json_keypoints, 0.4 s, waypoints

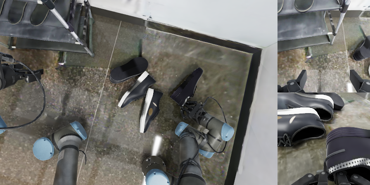R 431 -356 70, 31 66 -68, 91 -40 3, 14. L 374 359 422, 47 -2 -88, 1 -100 3, 88. Camera 336 -112 1079, 9 3 -100, 27 -96 0
{"right": {"points": [393.3, -435.3, 152.5, 415.6, -349.6, 69.8, 446.5, -363.2, 70.9]}, "left": {"points": [317.7, 361.9, 528.4, 374.4, 305.2, 424.1, 373.6, 412.7, 420.8]}}

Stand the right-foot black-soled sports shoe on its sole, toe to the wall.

{"right": {"points": [414.1, -412.7, 187.8, 435.1, -340.3, 93.9, 454.0, -347.8, 94.6]}}
